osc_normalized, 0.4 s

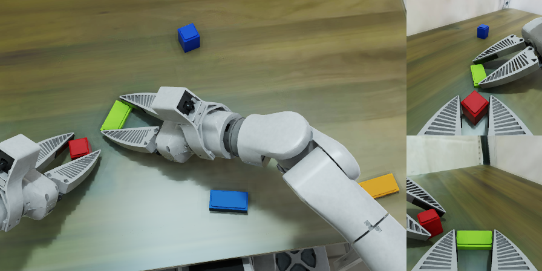R 431 128 19, 45 74 -50, 85 -52 0, 60. L 379 198 28, 58 -50 -64, -66 -75 0, 47. Camera 37 39 882, 37 -5 -93, -15 -99 0

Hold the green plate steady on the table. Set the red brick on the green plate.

[0.000, 0.000, 0.000, 0.003, -0.003, 0.000, 0.06, 0.030, -0.030, 0.157, -0.002, -0.002, 0.018, 0.28]
